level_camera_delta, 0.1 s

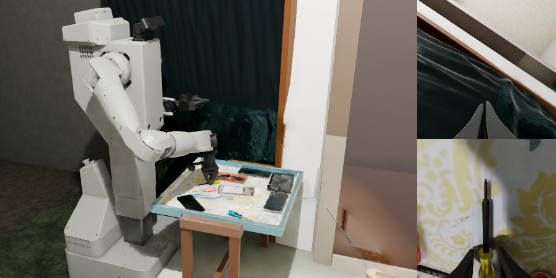R 6 862 1765, 2 100 -2, -26 2 96, 25. L -9 533 2040, 91 -26 -34, 3 83 -56, 3. Camera 877, 0 34 94, 100 0 0

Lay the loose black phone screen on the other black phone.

R500501498500500500499 L500500500500500500499
